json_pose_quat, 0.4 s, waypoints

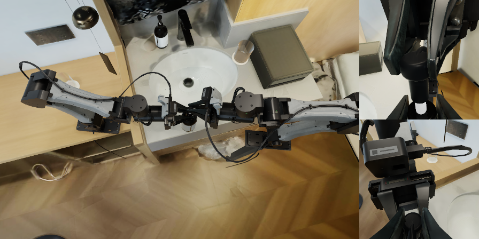R 4 -16 337, 12 95 -29, 99 -13 -3, 18. L 3 -14 285, 9 -100 -3, -100 -9 -1, 26. Camera -237 13 980, 30 1 -95, 8 -100 2
{"right": {"position": [0.004, -0.016, 0.337], "rotation": [0.402, -0.610, -0.522, -0.439], "gripper": 0.018}, "left": {"position": [0.003, -0.014, 0.285], "rotation": [0.467, 0.525, -0.487, 0.518], "gripper": 0.026}}

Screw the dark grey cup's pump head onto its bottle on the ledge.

{"right": {"position": [0.003, -0.014, 0.330], "rotation": [0.388, -0.625, -0.509, -0.446], "gripper": 0.006}, "left": {"position": [0.001, -0.013, 0.286], "rotation": [0.457, 0.536, -0.475, 0.528], "gripper": 0.000}}
